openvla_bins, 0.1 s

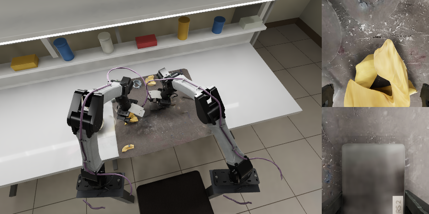R -13 -13 1052, -39 54 74, -14 -83 54, 55. L -169 48 997, 12 57 81, -29 81 -52, 81. Camera 908, -1 -52 -85

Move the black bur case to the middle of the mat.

128 128 128 128 128 128 220 128 128 128 128 128 128 122
